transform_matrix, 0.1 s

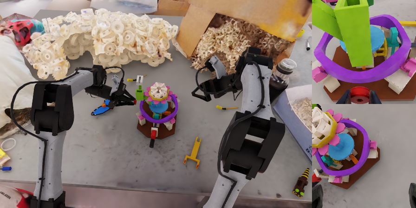R 459 -210 208, 30 66 -69, 73 -63 -28, 93. L 460 72 93, 0 -93 -37, -99 4 -10, 21. Camera -48 -95 761, 60 7 -80, 12 -99 0
right matrix: 0.618 0.727 0.300 0.459 0.416 -0.626 0.660 -0.210 0.668 -0.283 -0.689 0.208; gripper: 0.093
left matrix: -0.106 -0.994 -0.003 0.460 -0.367 0.042 -0.929 0.072 0.924 -0.097 -0.369 0.093; gripper: 0.021

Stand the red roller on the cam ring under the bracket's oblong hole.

right matrix: 0.618 0.727 0.300 0.459 0.415 -0.625 0.661 -0.210 0.668 -0.284 -0.688 0.208
left matrix: -0.106 -0.994 -0.006 0.461 -0.319 0.039 -0.947 0.066 0.942 -0.098 -0.321 0.102; gripper: 0.010
